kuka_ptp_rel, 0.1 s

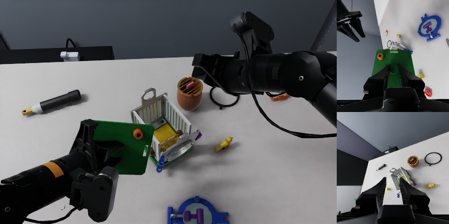R joints 28 86 -76 25 37 18, 378 -82 301, 61 50 -61, 6 -80 -60, 34. L joints -40 62 -41 -29 23 113, 253 99 234, 60 -59 -54, -51 24 -82, 24. Camera -8 16 719, 59 -4 -81, -6 -100 0

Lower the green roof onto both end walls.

R: PTP_REL {A1 0.38, A2 0.23, A3 0.07, A4 2.98, A5 1.73, A6 0.56}
R: GRIP(33.9)
L: GRIP(0.0)
